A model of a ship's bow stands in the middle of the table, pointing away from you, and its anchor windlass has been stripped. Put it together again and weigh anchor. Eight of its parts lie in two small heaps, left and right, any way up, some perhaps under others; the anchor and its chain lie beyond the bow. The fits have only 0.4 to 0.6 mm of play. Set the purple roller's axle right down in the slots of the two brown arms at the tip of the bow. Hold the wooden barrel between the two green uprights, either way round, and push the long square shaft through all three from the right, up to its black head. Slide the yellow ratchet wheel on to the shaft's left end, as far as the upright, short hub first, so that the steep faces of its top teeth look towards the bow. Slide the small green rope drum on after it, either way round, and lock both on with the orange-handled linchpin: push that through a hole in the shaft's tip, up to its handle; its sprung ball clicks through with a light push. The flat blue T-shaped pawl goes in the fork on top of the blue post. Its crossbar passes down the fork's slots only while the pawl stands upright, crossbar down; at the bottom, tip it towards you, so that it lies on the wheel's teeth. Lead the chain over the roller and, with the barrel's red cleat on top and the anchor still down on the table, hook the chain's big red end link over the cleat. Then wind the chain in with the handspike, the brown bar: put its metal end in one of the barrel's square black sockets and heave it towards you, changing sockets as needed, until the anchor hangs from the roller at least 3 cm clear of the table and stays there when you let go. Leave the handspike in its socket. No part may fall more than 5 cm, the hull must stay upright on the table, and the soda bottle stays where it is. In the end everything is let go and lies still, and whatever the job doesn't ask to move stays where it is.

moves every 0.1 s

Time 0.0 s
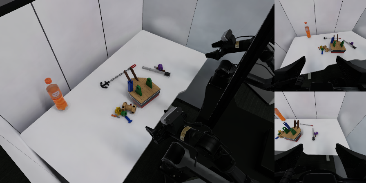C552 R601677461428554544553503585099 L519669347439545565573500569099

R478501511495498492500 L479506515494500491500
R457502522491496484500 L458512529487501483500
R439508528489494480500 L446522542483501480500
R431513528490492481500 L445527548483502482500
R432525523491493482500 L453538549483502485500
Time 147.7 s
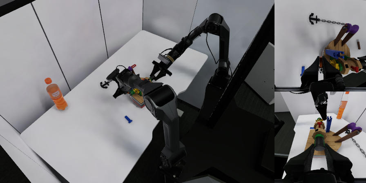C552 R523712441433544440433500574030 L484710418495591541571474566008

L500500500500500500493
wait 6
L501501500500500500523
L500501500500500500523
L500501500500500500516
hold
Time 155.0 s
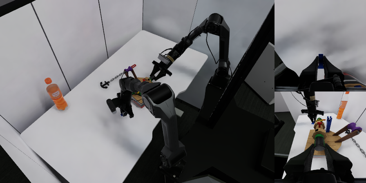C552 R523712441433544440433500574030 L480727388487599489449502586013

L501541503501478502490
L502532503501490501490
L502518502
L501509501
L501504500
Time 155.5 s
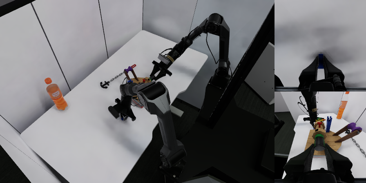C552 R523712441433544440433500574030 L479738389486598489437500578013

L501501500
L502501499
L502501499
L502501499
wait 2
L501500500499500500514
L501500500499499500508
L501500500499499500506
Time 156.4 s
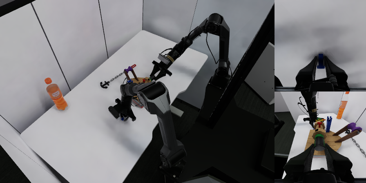C552 R523712441433544440433500574030 L479738389486598489437500578022

hold
hold
hold
hold
hold
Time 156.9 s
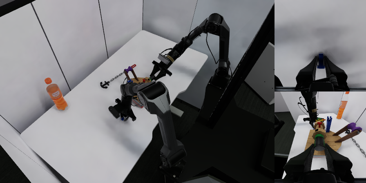C552 R523712441433544440433500574030 L480738389486598488437500578022

L501484500503500497500
L502469500505500493500
L498467498514501484500
L493471496522500476500
L491481495524501474500
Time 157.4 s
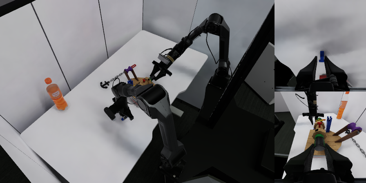C552 R523712441433544440433500574030 L479730387505600501437503578022

L492485497523501475500
L494488500518501482500
L496492501513501487500
L498495502508501494500
L498496502505500498500
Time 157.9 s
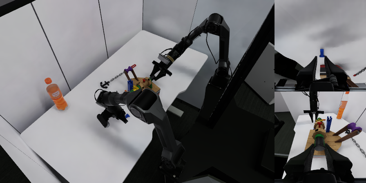C552 R523712441433544440433500574030 L478727386527595518439502579022

L497497502503499500500
L497497501
L497497501
L497497501
L497498501
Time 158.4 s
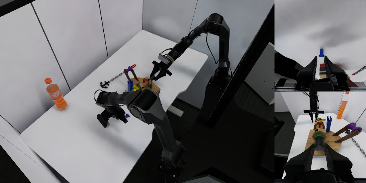C552 R523712441433544440433500574030 L478727386527594520438501578022

L498498501
L499498501
hold
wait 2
L502512504500499501508
L505525508500498501508
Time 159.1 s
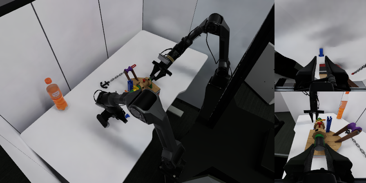C552 R523712441433544440433500574030 L477728387526594521437500578027

L507530508
L509531507
L508523505
L507516503
L505511502
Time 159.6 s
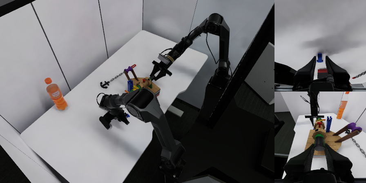C552 R523712441433544440433500574030 L479735389525594522435499576029

L504508501
L504507500
L504506500
L504506500
L504506500
L504505500
L503503500
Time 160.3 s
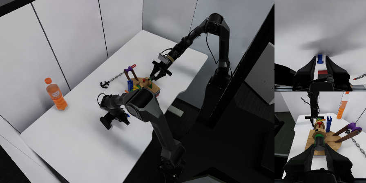C552 R523712441433544440433500574030 L479737389525594521436500577029

L502502500
L501501499
L500500500
hold
L500500500500500500471
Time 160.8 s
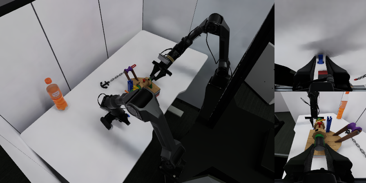C552 R523712441433544440433500574030 L480737389525594521436500577029

L500500500500500500471
L500500500500500500485
L500500500500500500487
L500500500500500500487
L500500500500500500487
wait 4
L500482499
L499463498
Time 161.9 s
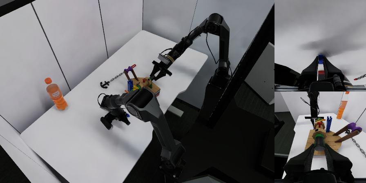C552 R523712441433544440433500574030 L480737389525594521436500577013

L500444503505502505490
L499433508509505510490
L498430513517510521490
L499430517522514528490
L499434519525517534490
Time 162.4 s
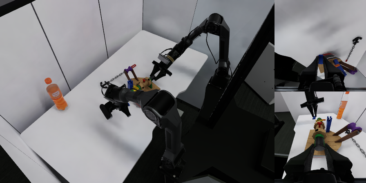C552 R523712441433544440433500574030 L480710393509593537448473581013

L498438523525517537490
L498445529523518539490
L498452534520519540490
L499459539517520542490
L499463542515520543490
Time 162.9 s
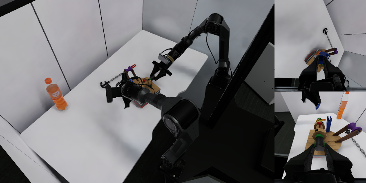C552 R523712441433544440433500574030 L482691407479574564497434575013

L500469544510519545490
L501473544507517546490
L503478541502514547490
L505485537498512548490
L507489529492509547490
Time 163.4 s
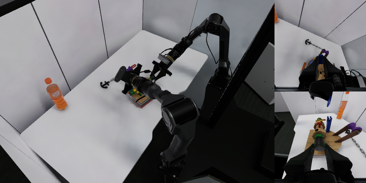C552 R523712441433544440433500574030 L486684425459550576555446564013

L508491521488505547490
L508499511484502546490
L510505505482500545490
L506513501488499531490
L501518499494499517490
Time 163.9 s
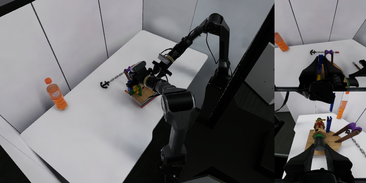C552 R523712441433544440433500574030 L491689429439537570575497566013

L497515499499499506490
L496508500501499503490
L497501501502500502490
L497497501502500502490
L497495501
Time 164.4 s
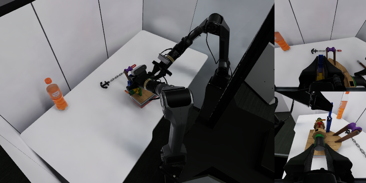C552 R523712441433544440433500574030 L491693429438536570575500567013

L497495501
L497495500
L497495500
L497496500
L498497500
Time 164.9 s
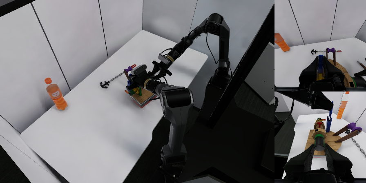C552 R523712441433544440433500574030 L491692429438535570575500566013

L499498500
hold
hold
L500502500
L501505499
L501505499
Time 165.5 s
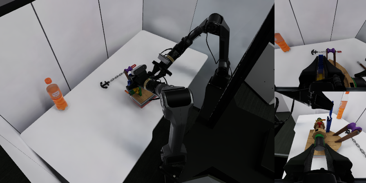C552 R523712441433544440433500574030 L491692429437534570574500567013

L502504500
L501502500
L501502500
hold
L501502500
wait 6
L500501501
L500503500
L500504500
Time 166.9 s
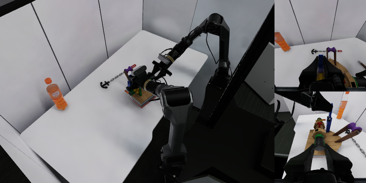C552 R523712441433544440433500574030 L491694429437534570574500567013

L500504500
L501505500
L499505498
L496505497500500500490
L499506499
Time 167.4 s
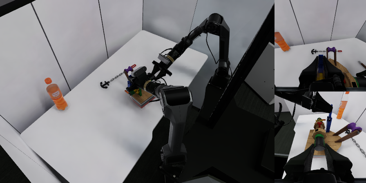C552 R523712441433544440433500574030 L491695429437533570574500567013

L502507502
L505506502
L507506502
L505505499
L504507497
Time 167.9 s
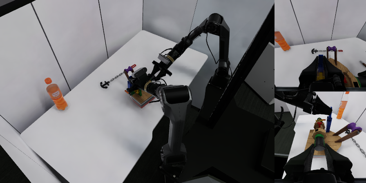C552 R523712441433544440433500574030 L491696429436533569574500568013

L500508495
L496509493
L495510494
L496510496
L499509499
